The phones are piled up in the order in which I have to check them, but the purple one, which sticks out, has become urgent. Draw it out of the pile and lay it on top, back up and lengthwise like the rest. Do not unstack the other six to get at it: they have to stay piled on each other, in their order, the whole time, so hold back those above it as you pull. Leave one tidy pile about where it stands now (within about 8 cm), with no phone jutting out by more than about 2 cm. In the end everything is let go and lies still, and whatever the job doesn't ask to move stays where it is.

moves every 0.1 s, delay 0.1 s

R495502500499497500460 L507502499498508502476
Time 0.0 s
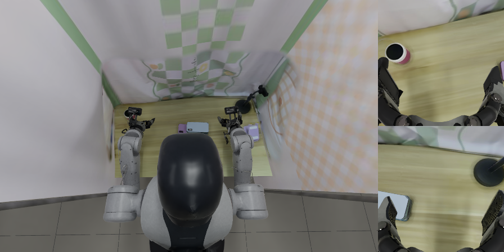C573 R560765352488555583599499515121e572763228 L433766346509560580599501488121e428759224

R491504500498494499460 L515505499496515505476
R486507500497493498460 L520507499495518506484
R483508500497493498460 L526509499495519506500
R481510500497493499460 L527511499495518506500
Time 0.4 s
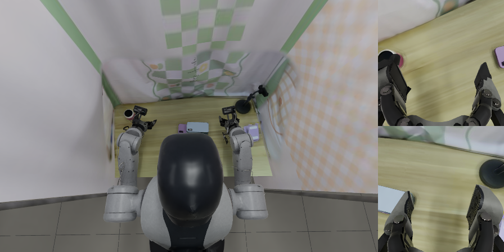C573 R554768351482558579597498524064e573763229 L441768345523566572593507464097e422758229

R482510500497493499460 L527513498494518506500
R483512499497493499460 L527514498494518506500e480494520
R483512500497492499465 L526514499495519506500e479492521
R484513500497492499479 L525516498495519507500
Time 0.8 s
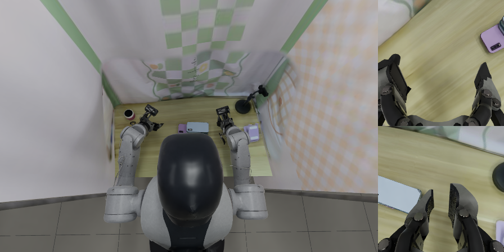C573 R547772351474561575594498534004e573763231 L452774344535573558580510440097e417756236

R485513500497493498500 L524516499495518506500
R485514499497493498500 L525516499495519506500
R484514499497493499500 L524517499495519506500e485488529
R485515500497493499500 L524518499495518506500e484486530
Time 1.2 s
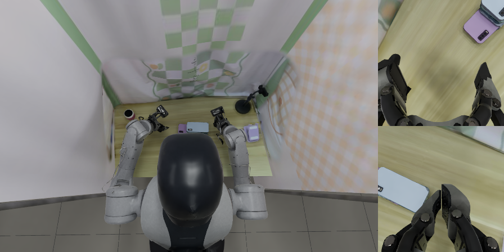C573 R541777351469564570591498542000e574763233 L461779343541579545562511423097e413754244

R485515500497493498500 L521519499495518507500
R486515500497493498500 L523519498494519507500
R486515500497493499500 L523519499494518506500e496485534
R487515500497493499500 L524519499495518505500e496482535
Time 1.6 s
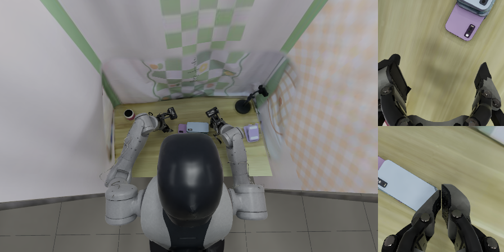C573 R534784350463568563585498552000e575763236 L473788342544586524536508407097e411749258

R487515500497493499500e506498509 L519521499495519507500
R488515500498493499500e506498509 L518520499495517506500
R491513500498494498500 L517515500496514505500e507485528
R493511500498495499500 L514512500497511504500e502483525
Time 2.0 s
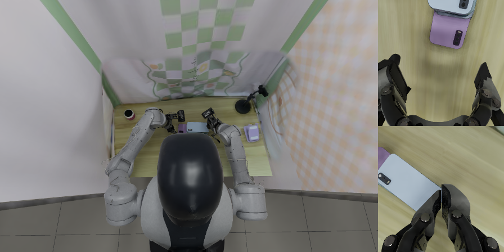C573 R530789350459570558581499559000e576762239 L479795342541591510514504401097e413744268

R496505501 L505507501499506503500
R498505501499498499500 L504507500498505502500
R496505500 L506507499498506502500e501488515
R496506500499498500500 L508506500498506502500e499485517
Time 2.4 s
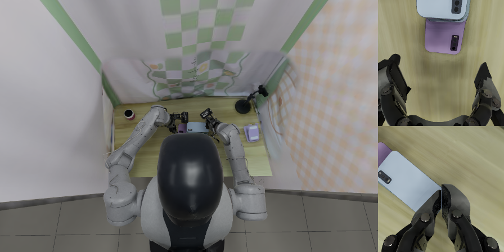C573 R528792350457572555578499563000e576762241 L483798341539592502502501400097e414739275

R497505500 L503506501499505502500
R497504500499498500500 L502506501499504502500
R496504500 L505506499499504501500e502488512
R497504500499498499500 L506505500499505501500e501485514
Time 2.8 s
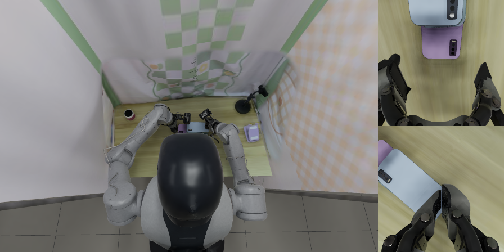C573 R527793350456572553577500564000e576762241 L485800341537593498496500400097e415736279

R497503500 L500504501499504502500
R499501501 L500502501
L502500500
hold
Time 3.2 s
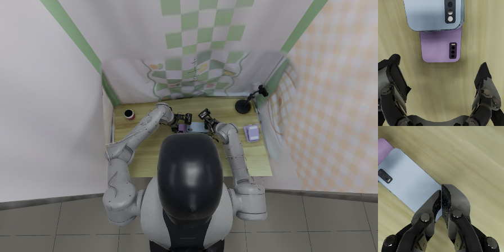C573 R526794350455573552576500565000e576762242 L485802341535593496492499400097e415733282

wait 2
R499508500 L504512500
R499514500 L506521500
R499515499 L505524497
R500513498 L504520497e503495505
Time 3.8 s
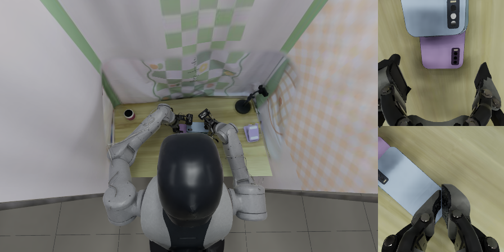C573 R526798350455573552576500565000e576762242 L487808342536593496492499400097e417734283

R500508499500499500500 L502513498e499490508
R499508499 L498510501
R500509499 L498510502
R501509499 L500510500
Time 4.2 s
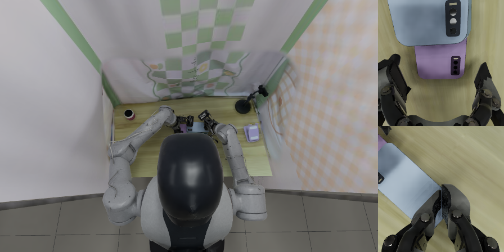C573 R526801350455573552575500566000e576762242 L488812342536593496492499400097e418732284

R501508499 L501508499e500493506
R501507499 L501508499e499490507
R500508498 L498508501
R500508498 L498508501
